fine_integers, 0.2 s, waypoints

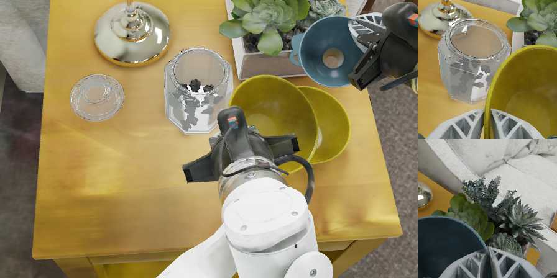R 601 -84 258, 81 35 -48, 53 -78 32, 5. L 478 94 175, 76 3 -65, 21 -96 19, 5. Camera 144 178 835, 44 -7 -89, -4 -100 6
60146,-8409,25792,-24864,-10255,-15929,519,47785,9430,17542,27484,4147,12677,459

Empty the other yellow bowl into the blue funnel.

58636,-10975,25725,-24694,-10742,-16896,0,49229,7280,16022,27111,4810,11873,0
